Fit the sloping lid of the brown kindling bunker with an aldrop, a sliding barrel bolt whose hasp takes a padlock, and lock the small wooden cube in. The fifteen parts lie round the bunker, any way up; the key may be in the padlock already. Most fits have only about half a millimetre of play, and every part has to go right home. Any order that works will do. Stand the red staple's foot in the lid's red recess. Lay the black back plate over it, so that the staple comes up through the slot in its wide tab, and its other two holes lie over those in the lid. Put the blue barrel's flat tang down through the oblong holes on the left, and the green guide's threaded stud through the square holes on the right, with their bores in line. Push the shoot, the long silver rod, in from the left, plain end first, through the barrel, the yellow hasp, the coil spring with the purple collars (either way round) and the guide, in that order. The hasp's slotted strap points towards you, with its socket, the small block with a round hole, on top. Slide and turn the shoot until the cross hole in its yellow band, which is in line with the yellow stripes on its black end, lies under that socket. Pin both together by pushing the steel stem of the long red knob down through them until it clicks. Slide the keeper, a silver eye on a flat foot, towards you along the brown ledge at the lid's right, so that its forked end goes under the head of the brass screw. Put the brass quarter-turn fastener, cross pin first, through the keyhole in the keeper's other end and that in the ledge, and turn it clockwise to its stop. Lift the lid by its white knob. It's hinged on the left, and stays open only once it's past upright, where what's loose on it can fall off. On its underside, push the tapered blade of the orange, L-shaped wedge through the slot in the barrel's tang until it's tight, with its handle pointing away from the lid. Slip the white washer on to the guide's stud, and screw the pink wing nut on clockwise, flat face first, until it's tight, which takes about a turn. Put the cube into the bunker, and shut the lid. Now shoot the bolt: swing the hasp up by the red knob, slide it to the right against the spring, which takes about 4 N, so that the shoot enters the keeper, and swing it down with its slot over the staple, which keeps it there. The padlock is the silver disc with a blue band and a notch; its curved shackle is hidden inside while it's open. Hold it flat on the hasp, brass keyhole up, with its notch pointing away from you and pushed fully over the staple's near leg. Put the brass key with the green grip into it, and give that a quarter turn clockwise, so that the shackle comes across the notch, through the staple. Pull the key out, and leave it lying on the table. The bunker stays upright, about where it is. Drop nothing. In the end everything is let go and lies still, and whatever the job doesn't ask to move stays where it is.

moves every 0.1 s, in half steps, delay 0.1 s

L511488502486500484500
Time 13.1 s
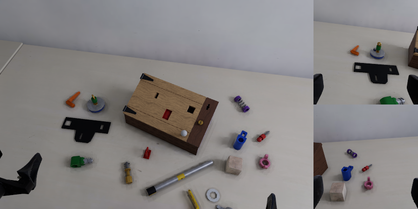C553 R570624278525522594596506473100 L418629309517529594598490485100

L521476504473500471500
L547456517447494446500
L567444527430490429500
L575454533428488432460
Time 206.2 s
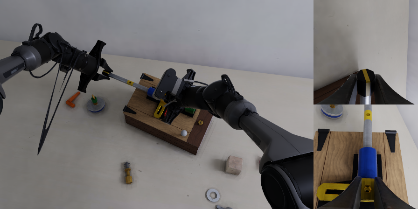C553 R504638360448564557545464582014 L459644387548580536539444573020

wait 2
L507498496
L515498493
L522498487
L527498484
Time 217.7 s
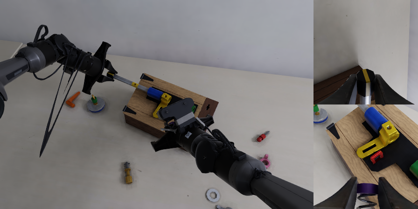C553 R505640330466563570588495547023 L463644385548580536540444572020

R430556429497484507490
R447580442492488502490
R463580459492492500490
R472570475494494501490
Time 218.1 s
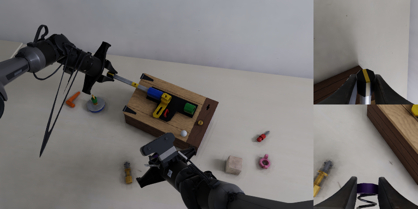C553 R498659315463571560584498554023 L463644385548580536540444572020

R477542497503496505490
R478522513508498510490
R478502521513500512490
R483506514508500509490
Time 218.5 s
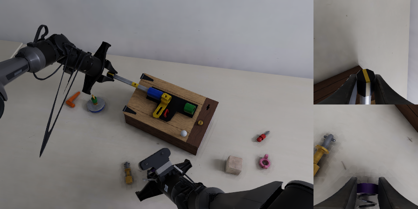C553 R496668314461570560584499555023 L463644385548580536540444572020

R489506506
R494506501
R498506498
R497506497
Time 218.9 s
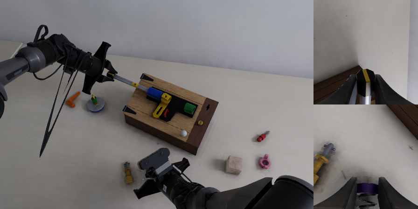C553 R495668316460568562584499555023 L463644385548580536540444572020

R497506497
R498506498
R499506496
R497506497
R499506496
R499506496
R499506496
R499506496
R499506496
R499506496495500497514
R499506496495500497509
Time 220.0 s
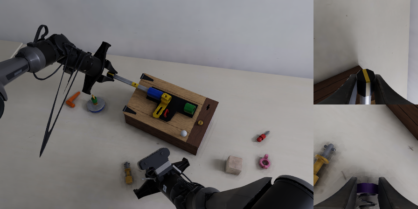C553 R495668316460567562584499555024 L463644385548580536540444572020

R499506496496500499506
R491484508
R492482510
R492482510
R501462496
R511440483
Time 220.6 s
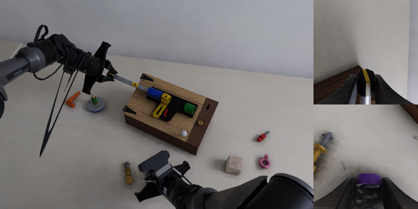C553 R496671313462571559584500555032 L463644385548580536540444572020

R508434478496498501500
R498436482492498500500
R485456489480496494511
R475470499472496492511
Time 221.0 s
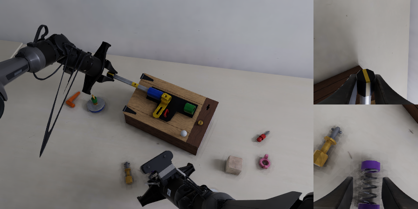C553 R498665308464578552583501556036 L463644385548580536540444572020

R472474504464494485506
R476474503457494481500
R496468501455496473500
R512466497454498467500
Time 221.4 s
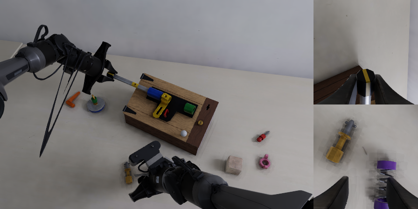C553 R494663306472592528581507558042 L463644385548580536540444572020

R528460496460500464500
R535456499464504465500
R537466502471506467500
R536476505478508472500
